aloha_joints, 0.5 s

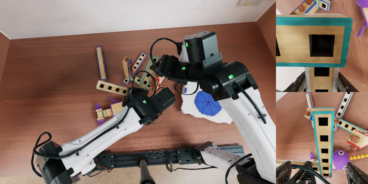R joints 21 79 88 -58 -18 44, 313 -67 308, 46 51 -73, -11 -78 -61, 64. L joints -58 93 79 -71 -48 53, 268 58 209, 65 34 -68, -75 42 -51, 31. Camera 72 31 786, 32 -2 -95, -7 -100 0
[-1.010, 1.620, 1.387, -1.237, -0.830, 0.933, 0.32, 0.365, 1.381, 1.529, -1.008, -0.313, 0.774, 0.67]

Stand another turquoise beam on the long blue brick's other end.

[-1.028, 1.598, 1.380, -1.232, -0.885, 1.021, 0.00, 0.375, 1.386, 1.523, -1.000, -0.249, 0.806, 0.68]
